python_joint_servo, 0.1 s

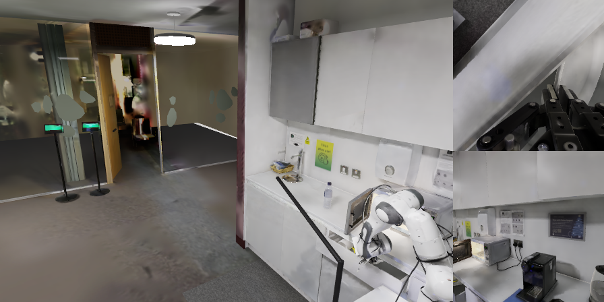R joints -54 -26 129 -152 15 178 106, 420 -219 -95, 9 -34 -94, 74 -61 29, 9. Camera -409 1308 1060, 84 -47 -27, -49 -87 0
arm.servo_j([-0.935, -0.447, 2.248, -2.645, 0.270, 3.115, 1.849])
arm.gripper.move(0.009)

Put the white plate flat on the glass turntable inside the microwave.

arm.servo_j([-0.733, -0.368, 2.061, -2.675, 0.367, 3.017, 2.017])
arm.gripper.move(0.000)
